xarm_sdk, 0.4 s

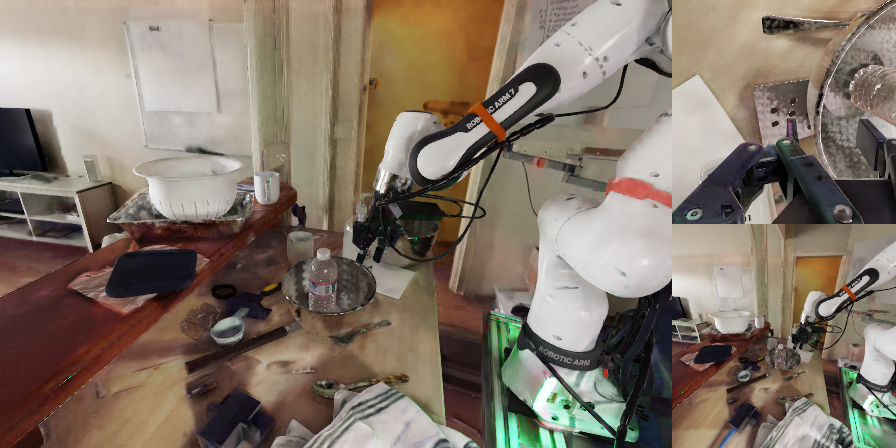R 395 -43 152, 19 12 -97, 55 81 21, 49. Camera 208 626 522, 35 -86 -38, -92 -40 4
arm.set_servo_cartesian([394.5, -42.6, 152.4, 168.0, 4.9, 144.6])
arm.set_gripper_position(478)

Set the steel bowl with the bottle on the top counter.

arm.set_servo_cartesian([397.4, -43.2, 139.6, 168.1, 4.9, 144.6])
arm.set_gripper_position(479)
